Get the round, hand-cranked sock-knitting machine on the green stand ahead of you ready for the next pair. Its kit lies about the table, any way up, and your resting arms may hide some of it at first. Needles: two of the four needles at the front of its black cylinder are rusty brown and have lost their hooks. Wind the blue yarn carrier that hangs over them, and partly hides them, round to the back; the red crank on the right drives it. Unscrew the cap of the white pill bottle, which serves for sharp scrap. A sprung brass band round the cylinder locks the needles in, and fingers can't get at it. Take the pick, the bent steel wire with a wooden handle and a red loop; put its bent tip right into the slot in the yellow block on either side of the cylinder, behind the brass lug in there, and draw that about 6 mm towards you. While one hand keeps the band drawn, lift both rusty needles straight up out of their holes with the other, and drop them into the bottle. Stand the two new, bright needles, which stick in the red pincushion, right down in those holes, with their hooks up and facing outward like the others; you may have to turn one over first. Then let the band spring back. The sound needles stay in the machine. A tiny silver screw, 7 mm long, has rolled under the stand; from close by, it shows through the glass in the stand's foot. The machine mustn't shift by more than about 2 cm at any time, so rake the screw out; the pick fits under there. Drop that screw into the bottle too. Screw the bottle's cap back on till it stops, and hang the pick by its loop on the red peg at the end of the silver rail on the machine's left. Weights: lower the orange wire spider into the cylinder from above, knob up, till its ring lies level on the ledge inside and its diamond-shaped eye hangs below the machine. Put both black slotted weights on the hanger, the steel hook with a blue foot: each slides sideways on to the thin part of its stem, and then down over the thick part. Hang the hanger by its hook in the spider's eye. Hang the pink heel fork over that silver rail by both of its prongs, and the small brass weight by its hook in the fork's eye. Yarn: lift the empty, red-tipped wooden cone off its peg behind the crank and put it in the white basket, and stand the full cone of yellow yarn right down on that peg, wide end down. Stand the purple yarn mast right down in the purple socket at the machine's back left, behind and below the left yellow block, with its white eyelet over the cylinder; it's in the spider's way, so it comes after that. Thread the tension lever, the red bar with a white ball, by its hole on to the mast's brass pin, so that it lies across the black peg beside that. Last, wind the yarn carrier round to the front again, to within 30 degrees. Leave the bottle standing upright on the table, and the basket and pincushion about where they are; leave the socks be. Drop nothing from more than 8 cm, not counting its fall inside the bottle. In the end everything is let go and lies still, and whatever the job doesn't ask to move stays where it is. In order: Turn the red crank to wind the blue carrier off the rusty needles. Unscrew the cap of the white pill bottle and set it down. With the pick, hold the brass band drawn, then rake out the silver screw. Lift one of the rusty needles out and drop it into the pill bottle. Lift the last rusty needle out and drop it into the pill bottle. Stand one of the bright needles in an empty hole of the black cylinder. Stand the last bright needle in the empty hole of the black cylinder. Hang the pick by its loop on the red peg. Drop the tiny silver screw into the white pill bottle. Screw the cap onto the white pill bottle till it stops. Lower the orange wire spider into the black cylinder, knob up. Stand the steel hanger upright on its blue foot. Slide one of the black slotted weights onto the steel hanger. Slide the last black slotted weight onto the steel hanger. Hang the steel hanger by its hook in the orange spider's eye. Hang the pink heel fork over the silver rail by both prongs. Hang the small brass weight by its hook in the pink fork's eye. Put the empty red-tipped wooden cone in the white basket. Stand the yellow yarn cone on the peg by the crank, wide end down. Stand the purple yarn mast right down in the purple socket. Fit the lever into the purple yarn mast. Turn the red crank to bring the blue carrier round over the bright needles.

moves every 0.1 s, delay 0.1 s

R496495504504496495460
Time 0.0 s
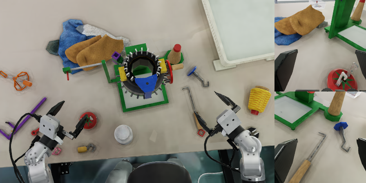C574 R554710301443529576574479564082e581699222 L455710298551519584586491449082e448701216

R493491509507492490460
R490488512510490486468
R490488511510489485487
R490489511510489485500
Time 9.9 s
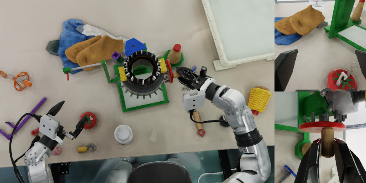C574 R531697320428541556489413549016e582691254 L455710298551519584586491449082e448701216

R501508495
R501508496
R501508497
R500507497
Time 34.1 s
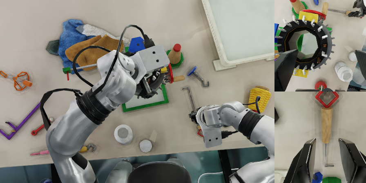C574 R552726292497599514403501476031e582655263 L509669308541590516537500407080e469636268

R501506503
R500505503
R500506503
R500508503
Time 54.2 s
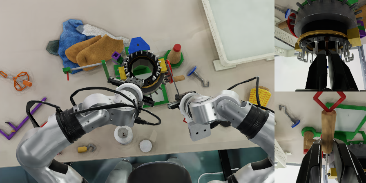C574 R533688297489594532406500466014e576640262 L504676309520577560405501531003e454639262

hold
L500492500
L500483500
L500477500
L500476499
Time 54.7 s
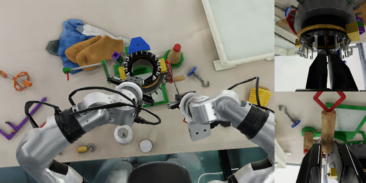C574 R533688297489594532406500466014e576640262 L503671309520577561405500531003e454638261

L494482487494502499498
L489488474489505498498
L488504465486507498498
L488517465486508498498
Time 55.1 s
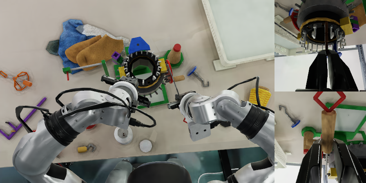C574 R533688297489594532406500466014e576640262 L500667303523581553406505533003e452637258

L489526466486508499498
L491531469487507499498
L493534472488506500498
L493535474489506500498
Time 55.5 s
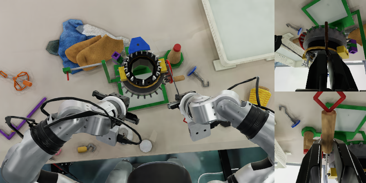C574 R533688297489594532406500466014e576640262 L496676292528588539408513538003e446641254

L493535478492505500498
L494533482494504500498e488517497
L497529485495504500498e491515498
L499520489498504499498
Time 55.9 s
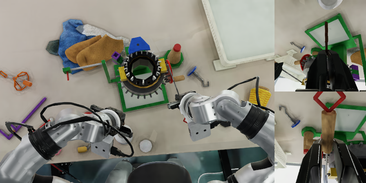C574 R533688297489594532406500466014e576640262 L493689285530591528410518540003e442645252

L500514493
L501513494
L502511495
L501510495
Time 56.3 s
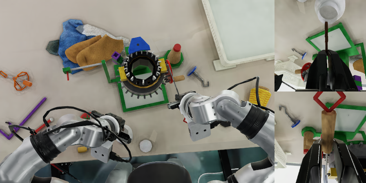C574 R533688297489594532406500466014e576640262 L493694283531591528411518542003e440648251

L501509495
L501509495
L501509496
L500509496
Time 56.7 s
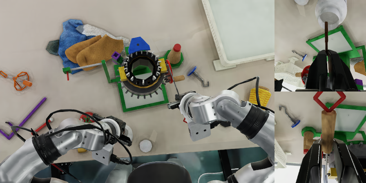C574 R533688297489594532406500466014e576640262 L494696282532591528411518542003e440649251

L500506497
L500504497
L500502498
L500502498
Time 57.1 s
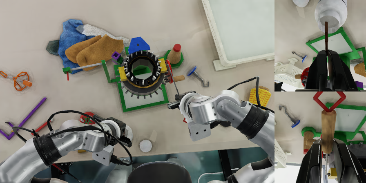C574 R533688297489594532406500466014e576640262 L494697282532590528411518543003e439649251

L500502498
L500502498
L500501498
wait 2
L500501500499500500519
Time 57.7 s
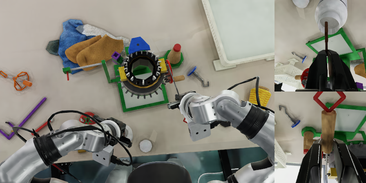C574 R533688297489594532406500466014e576640262 L494698282532591528411518542003e439650251

L499501500499500500519
L499500500499500500512
hold
L493497503501495501500
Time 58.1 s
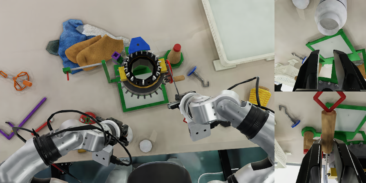C574 R533688297489594532406500466014e576640262 L493698281531591527411518542020e439650250

L486495505503490503500
L478504508504484504500
L474515508504482504500
L470521510505480505500
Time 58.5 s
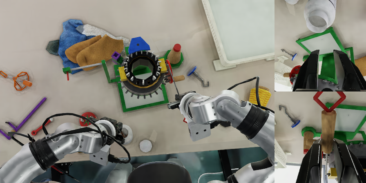C574 R533688297489594532406500466014e576640262 L486699283523591534405514527020e438650246

L469521512506480506500
L472520511506481505500
L476517509506484505500
L480513508505487504500
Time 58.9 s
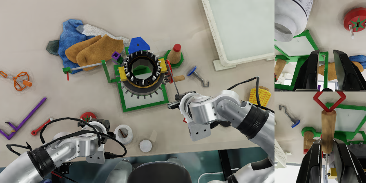C574 R533688297489594532406500466014e576640262 L476707286508590543400506505020e436653243

L488507505504492502500
L489506504503493502500
L490506503502494502500
L490507502502494502500
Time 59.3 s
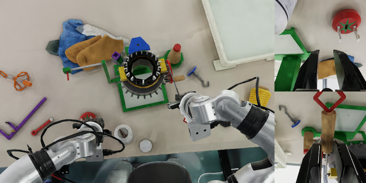C574 R533688297489594532406500466014e576640262 L472710288501589546400504495020e435654242

L491506502502495502500
L492505502502495501500
L493505502502496501500
L493505501502496501500
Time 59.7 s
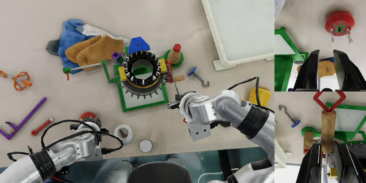C574 R533688297489594532406500466014e576640262 L469712288497588547401503488020e435655242

L493504501502496502500
L496502500501498501500
hold
hold
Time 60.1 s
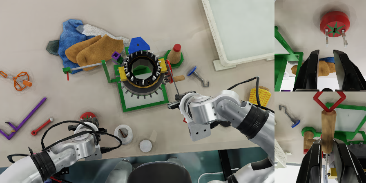C574 R533688297489594532406500466014e576640262 L467713289494588548401502485020e435655242

hold
L499504501
L499508503
L499509504
L499507504
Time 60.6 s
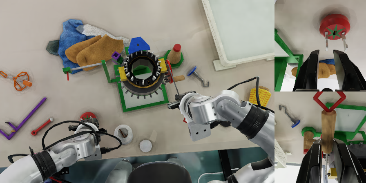C574 R533688297489594532406500466014e576640262 L467715289494588548401501486020e435656243

L500506504
L500506505
L500506505
L499505504
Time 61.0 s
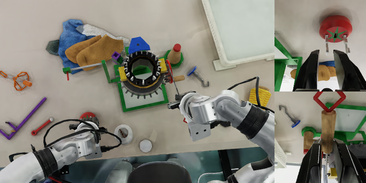C574 R533688297489594532406500466014e576640262 L467718290494588548401501485020e435657244

L500502502
hold
hold
hold
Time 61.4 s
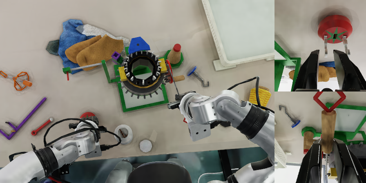C574 R533688297489594532406500466014e576640262 L466718291494588548401501485020e435657245

L501500501501501500480
L501500501501501500480
L501500500500501500492
hold
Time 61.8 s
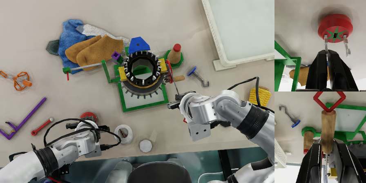C574 R533688297489594532406500466014e576640262 L466718291494587549401501485003e435657245

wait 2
L501491500
L500483500
L505472501500502499498
L511467502500503499498
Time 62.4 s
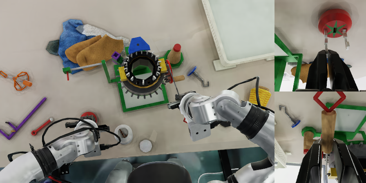C574 R533688297489594532406500466014e576640262 L467713292494587549401501487003e436655244

L524459505499508500498
L532454508499511500498
L537451510498513500498
L536450510498512499498
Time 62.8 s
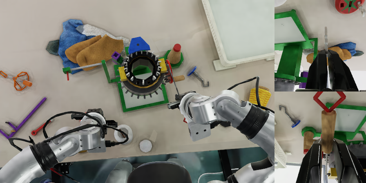C574 R533688297489594532406500466014e576640262 L478697295501586550400500501003e439650249

L536449511498512499498
L536448512499512498498
L536447512499512498498e529483524
L537446513499512498497e533482522
